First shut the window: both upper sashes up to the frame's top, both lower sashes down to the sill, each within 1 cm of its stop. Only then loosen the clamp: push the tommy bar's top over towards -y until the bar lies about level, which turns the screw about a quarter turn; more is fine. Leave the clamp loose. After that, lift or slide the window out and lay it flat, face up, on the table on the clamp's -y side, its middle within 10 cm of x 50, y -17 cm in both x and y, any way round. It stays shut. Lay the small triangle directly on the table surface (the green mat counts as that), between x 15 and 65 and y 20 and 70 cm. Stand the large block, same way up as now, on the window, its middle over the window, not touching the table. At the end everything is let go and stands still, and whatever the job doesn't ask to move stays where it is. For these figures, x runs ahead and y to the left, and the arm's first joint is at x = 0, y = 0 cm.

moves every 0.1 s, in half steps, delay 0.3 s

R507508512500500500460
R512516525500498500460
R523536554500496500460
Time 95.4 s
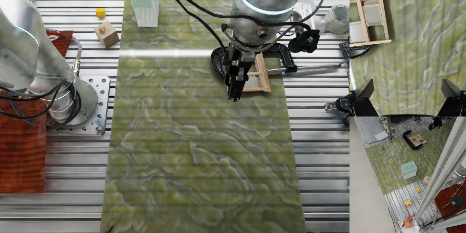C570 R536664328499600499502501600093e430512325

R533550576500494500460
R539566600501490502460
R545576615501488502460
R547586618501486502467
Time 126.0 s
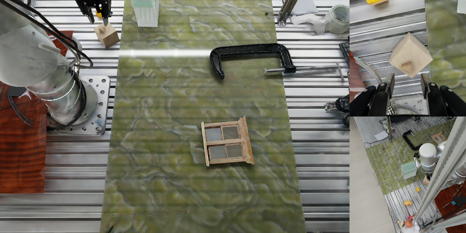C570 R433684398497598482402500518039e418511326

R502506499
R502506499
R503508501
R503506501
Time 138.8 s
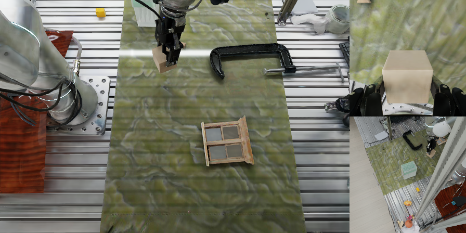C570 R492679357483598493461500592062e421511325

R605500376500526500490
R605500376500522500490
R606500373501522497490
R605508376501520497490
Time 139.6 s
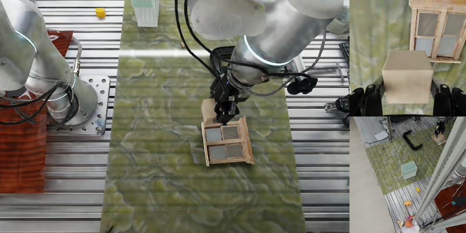C570 R529680312482598498487500599062e446517321

R519564476
R502552492
R495538496
R498518496
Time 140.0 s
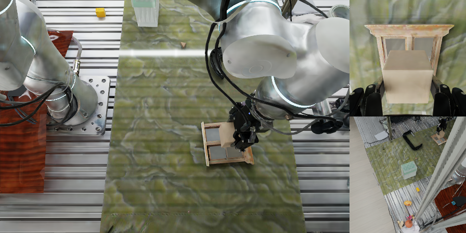C570 R540689299482598499492500600062e460524317

R499506498
hold
hold
hold
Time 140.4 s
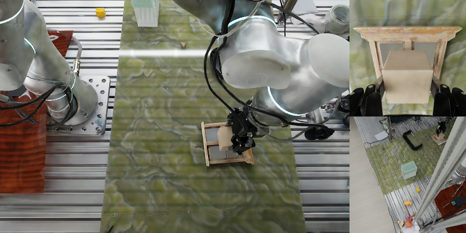C570 R540696298481598499492500600062e464527317

R502498499500500500532
R502498499500502500532
R502486499500500500532
R500476500500500500522
R503446501499500498509
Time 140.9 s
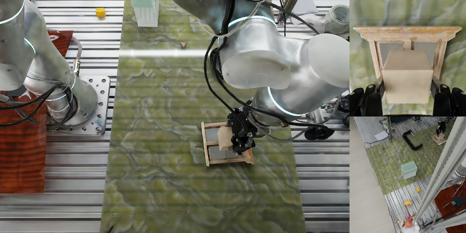C570 R540696298481598499492500600067e464526317

R503422501
R490400503
R476392502
R471416502
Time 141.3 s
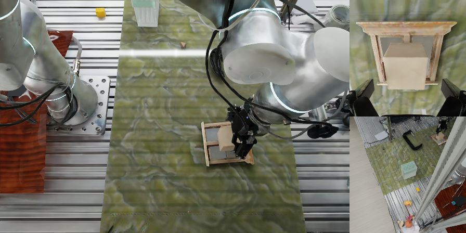C570 R539690298480598498492500600093e460524317

R474444503
R481476503
R490492503
R495500503
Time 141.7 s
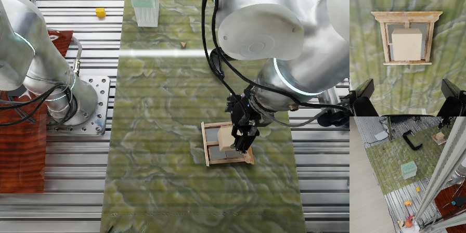C570 R535672298482598498492500600093e448518318

R495502503
R496500502
R496500502
hold
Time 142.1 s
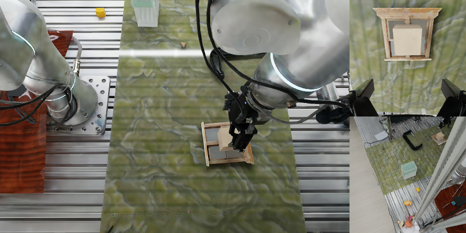C570 R533670298482598498492500600093e444517319

hold
hold
hold
hold
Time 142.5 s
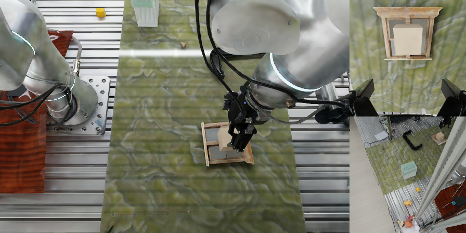C570 R533670298482598498492500600093e444517319

hold
hold
hold
hold
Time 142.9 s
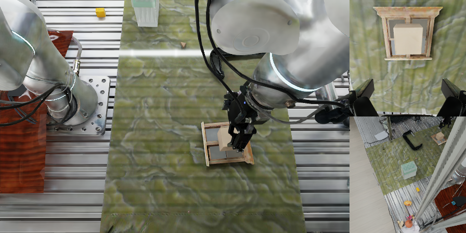C570 R533670298482598498492500600093e444517319

hold
hold
hold
hold
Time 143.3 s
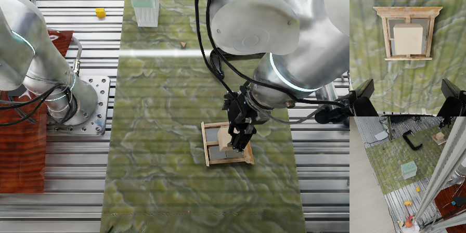C570 R533670298482598498492500600093e444517319

done
